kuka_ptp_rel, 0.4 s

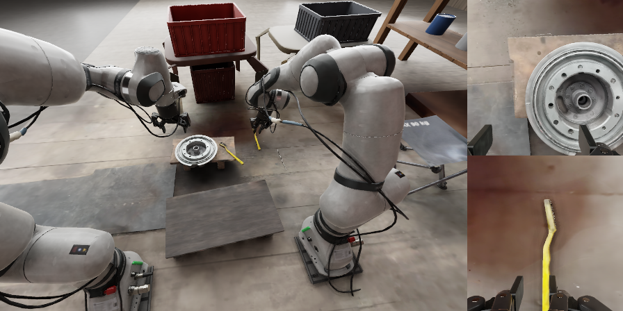R joints 14 29 -6 -115 25 142 -12, 599 -281 65, 0 21 -98, -2 -98 -21, 30. L joints -11 -2 -16 -128 2 129 -20, 475 151 251, 7 1 -100, -16 -99 -2, 89. Camera -159 3 821, 62 -11 -78, -18 -98 0

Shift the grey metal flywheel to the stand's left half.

R: GRIP(30.2)
L: PTP_REL {A1 -1.24, A2 8.14, A3 -3.86, A4 4.54, A5 0.51, A6 0.59, A7 -4.36}
